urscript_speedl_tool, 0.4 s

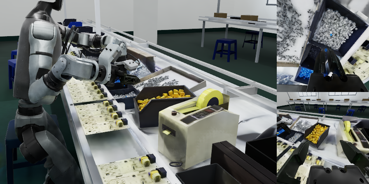R -33 234 814, 70 30 64, 67 4 -74, 82. L -68 377 1211, 11 99 -12, -72 -1 -69, 7. Camera 467, 0 33 95, 100 0 0

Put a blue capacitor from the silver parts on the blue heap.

speedl(in_tool([0.000, 0.000, 0.000, 0.00, 0.00, 0.00]), a=5) # right
rq_move(0) # right
speedl(in_tool([-0.124, -0.050, -0.018, 0.01, 0.02, -0.10]), a=5) # left
rq_move(255) # left
